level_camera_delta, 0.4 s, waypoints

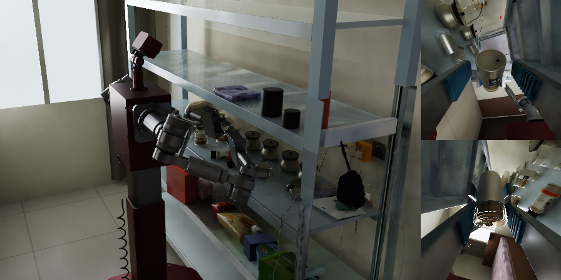R 81 703 1968, -30 -15 94, 16 97 20, 39. L 85 689 2024, 65 6 -76, -16 -97 -21, 58. Base. Camera 863, 0 34 94, 100 0 0

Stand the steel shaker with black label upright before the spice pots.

R501500500500500500489 L508502491500500499472 B500500500
